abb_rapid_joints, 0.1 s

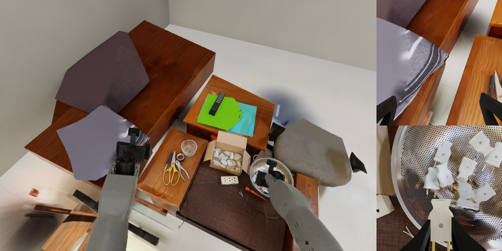R joints -1 -19 12 68 -53 -38 -31, 514 -348 124, 34 -14 -93, -39 -92 -1, 21. L joints -6 9 -1 -97 -1 40 -1, 598 284 349, 78 9 -62, -2 -99 -17, 89. Torso joints -310. Base. Camera 159 60 1080, 60 -2 -80, -1 -100 1
T_ROB_R: MoveAbsJ [-0.9,-19.3,12.2,68.4,-52.9,-37.8,-31.1], vmax, fine, tool0;
T_ROB_R: g_MoveTo 20.9;
T_ROB_L: MoveAbsJ [-5.5,9.0,-1.1,-96.7,-0.6,40.4,-0.7], vmax, fine, tool0;
T_ROB_L: g_MoveTo 88.9;
Set_torso [-310.0];
Set_base [0.0,0.0,0.0];

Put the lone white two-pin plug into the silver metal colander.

T_ROB_R: MoveAbsJ [-3.2,-20.4,13.3,63.8,-52.2,-37.1,-27.7], vmax, fine, tool0;
T_ROB_R: g_MoveTo 0.0;
T_ROB_L: g_MoveTo 89.5;
Set_base [-0.2,-0.1,0.0];
